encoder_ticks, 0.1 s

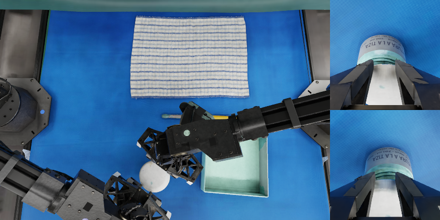R joints 13 28 -9 9 63 135, -141 19 76, -16 10 -98, -58 -82 1, 21. L joints -33 22 -1 8 69 90, -217 73 81, 12 -7 -99, 58 82 1, 23. Camera -137 12 666, 22 2 -98, 1 -100 -1
2196,2366,1950,2150,2764,3579,21,1676,2300,2040,2142,2829,3069,23

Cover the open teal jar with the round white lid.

2192,2353,1965,2156,2758,3574,20,1667,2304,2035,2143,2835,3059,23
